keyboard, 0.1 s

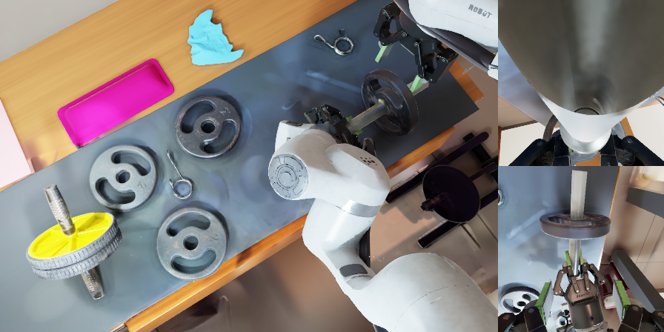R 264 770 377, -4 97 -24, 62 -16 -77, 75. L 211 940 332, 45 75 48, -54 -20 81, 28. Camera 1005, 0 97 26, 100 0 0

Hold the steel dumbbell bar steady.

R> a2 f14 s4 k1 e1 L> x28
